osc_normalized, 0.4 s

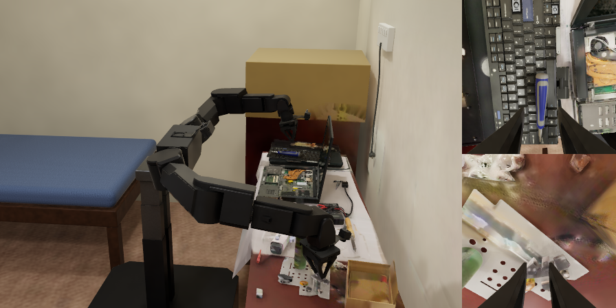R 607 -474 36, 9 6 -99, 59 -81 0, 24. L 523 441 130, 28 -1 -96, -15 -99 -4, 37. Base. Camera 501 -1645 807, -12 93 -34, 99 12 0

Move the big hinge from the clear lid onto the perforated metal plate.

[0.010, 0.004, -0.021, 0.001, -0.015, 0.001, 1.00, 0.000, 0.000, 0.000, 0.000, 0.000, 0.000, 0.25, 0.000, 0.000, 0.000]
